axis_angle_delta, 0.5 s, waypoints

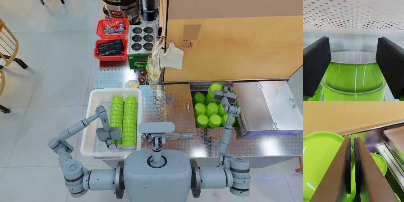R 691 -548 187, 83 -26 -49, -29 -96 1, 3. L 268 319 116, -35 -2 -94, -4 100 0, 54. Camera -92 5 1427, 48 2 -88, -1 -100 -2

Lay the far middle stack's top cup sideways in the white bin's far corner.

right position: -0.3 1.1 0.7; rotation: 0.71 -0.03 0.71 1.5; gripper: 0.0
left position: -0.5 -0.1 0.2; rotation: -0.09 -0.28 -0.96 0.6; gripper: 8.8
